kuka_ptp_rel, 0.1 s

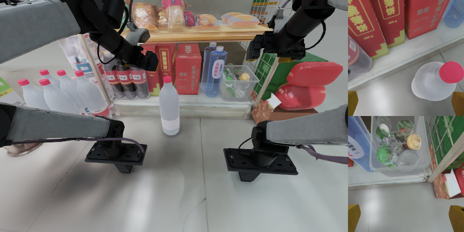R joints -6 52 64 -60 0 0, 245 -276 388, 66 -6 -75, -10 -99 -1, 88. L joints -17 48 56 -53 7 5, 232 161 370, 64 -32 -70, -43 -90 2, 90. Camera -246 1 549, 74 9 -67, 8 -100 -4

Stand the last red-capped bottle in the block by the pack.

R: PTP_REL {A1 -0.66, A2 0.17, A3 0.05, A4 -0.02, A5 -0.07, A6 -0.10}
R: GRIP(89.0)
L: PTP_REL {A1 -1.63, A2 -0.05, A3 -0.48, A4 0.46, A5 -0.20, A6 -0.35}
L: GRIP(89.1)
